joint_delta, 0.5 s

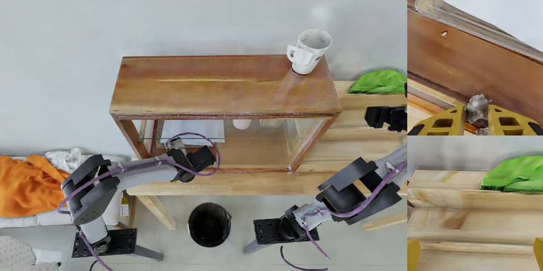R joints -64 91 95 -60 -49 -49, 271 -585 309, 84 0 -54, 0 -100 1, 93. L joints -61 107 68 -41 -34 -79, 257 40 56, 56 16 -82, 34 -94 5, 16. Camera -107 -43 889, 49 -1 -87, -6 -100 -3

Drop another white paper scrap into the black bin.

L440445436551521566498
